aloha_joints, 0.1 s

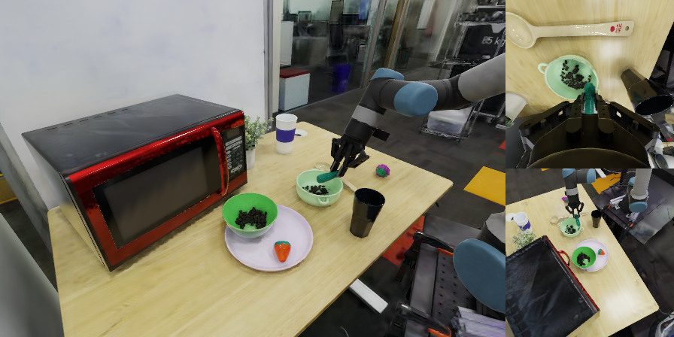R joints -224 -85 122 -119 -66 72, 465 -123 131, 18 38 -91, -89 46 1, 20. Camera 297 569 561, 49 -68 -54, -82 -58 0
[-3.906, -1.477, 2.126, -2.081, -1.156, 1.256, 0.24]

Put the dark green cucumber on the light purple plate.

[-3.717, -1.596, 2.297, -2.294, -1.138, 1.627, 0.00]
